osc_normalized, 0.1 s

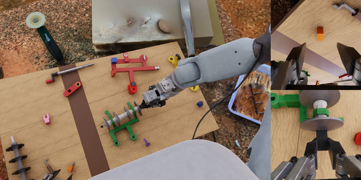R 349 -122 173, 2 53 -85, 99 12 10, 17. L 200 264 177, 37 -33 -87, 66 75 0, 51. Camera 101 9 1213, 30 -11 -95, -35 -94 0

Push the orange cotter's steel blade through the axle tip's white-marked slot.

[0.000, 0.000, 0.000, 0.000, 0.000, 0.000, 1.00, 0.000, -0.006, -0.022, 0.000, 0.000, 0.000, 0.33]
